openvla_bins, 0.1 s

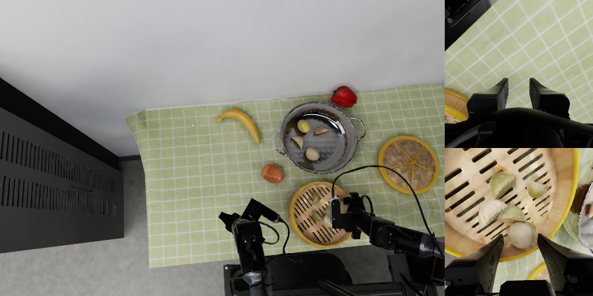R 411 207 968, -1 -6 100, -7 -100 -6, 60. L 54 241 896, -2 18 98, -85 -52 8, 29. Camera 1058, 0 -26 -97

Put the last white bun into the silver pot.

128 128 130 128 128 128 154 128 128 128 128 128 128 77
